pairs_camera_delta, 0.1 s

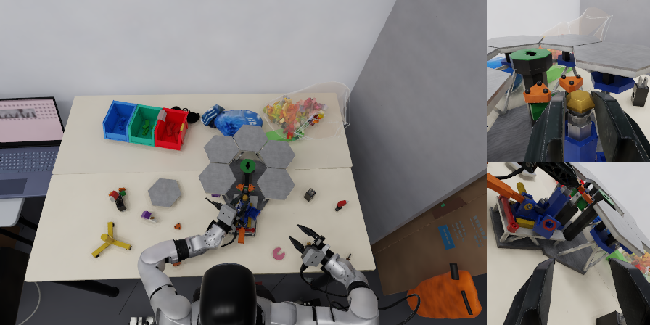R 164 220 967, -72 -54 44, 47 -84 -27, 43. L 3 116 1016, 58 -73 37, 82 52 -25, 20. Camera 1102, 1 -47 -88

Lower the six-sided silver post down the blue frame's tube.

R: position x=+0 y=+0 z=+0 grip=-1 | L: position x=+1 y=+4 z=+5 rotation rx=-0.1 ry=-0.1 rz=+0.2 grip=-20
